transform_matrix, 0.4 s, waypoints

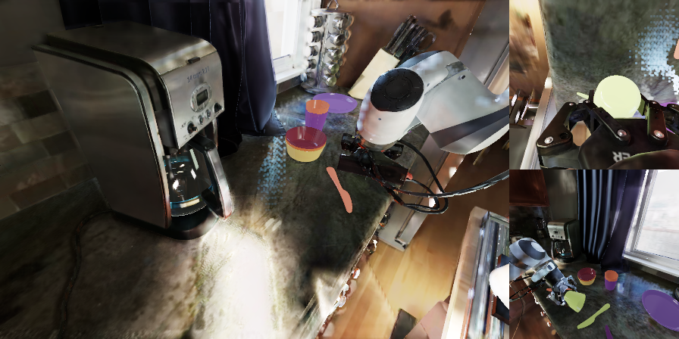R 403 -100 40, 17 -64 -75, 96 28 -1, 66. Camera 258 541 428, 52 -60 -61, -75 -67 1
matrix: -0.216 0.961 0.174 0.403 0.719 0.277 -0.637 -0.100 -0.660 -0.013 -0.751 0.040; gripper: 0.066

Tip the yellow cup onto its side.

matrix: -0.175 0.966 0.190 0.413 0.647 0.258 -0.718 -0.108 -0.742 -0.002 -0.670 0.033; gripper: 0.025
